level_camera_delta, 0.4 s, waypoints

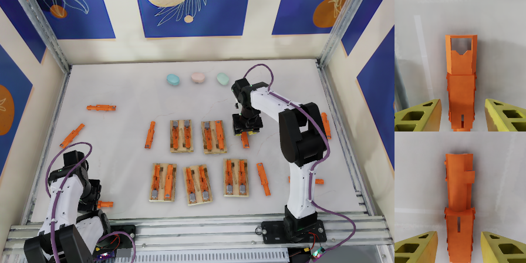R 168 932 548, 0 100 1, 100 0 9, 36. L -367 934 280, -9 100 2, 2 -2 100, 35. Camera 954, -1 86 51, 100 2 0

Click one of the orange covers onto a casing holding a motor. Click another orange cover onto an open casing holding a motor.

R500502500500500500497 L500500500500500500498
